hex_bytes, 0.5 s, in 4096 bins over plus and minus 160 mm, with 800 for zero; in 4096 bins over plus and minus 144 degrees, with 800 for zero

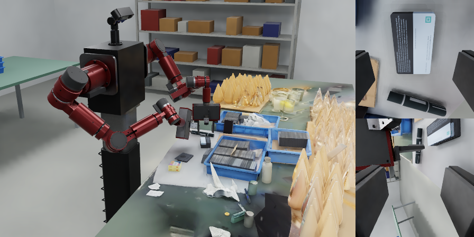R 60 704 1820, 27 43 86, -13 90 -41, 46. L 154 776 1946, 0 100 0, -100 0 1, 68. Camera 869, 0 34 94, 100 0 0

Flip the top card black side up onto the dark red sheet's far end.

8008008008008008006E78157E59FE800800800224
